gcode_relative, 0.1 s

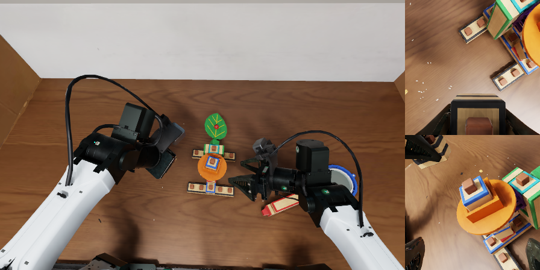R 259 -76 187, 28 87 -41, 74 -47 -47, 79. L 296 120 193, 35 -30 -89, -63 -78 2, 32. Camera 54 4 754, 49 3 -87, 3 -100 -2

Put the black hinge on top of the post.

T1 G91 G1 X0.0 Y0.0 Z0.0 A0.0 B0.0 C0.0 S79.4
T2 G91 G1 X-0.5 Y-8.5 Z8.8 A0.1 B0.0 C-4.8 S0.0
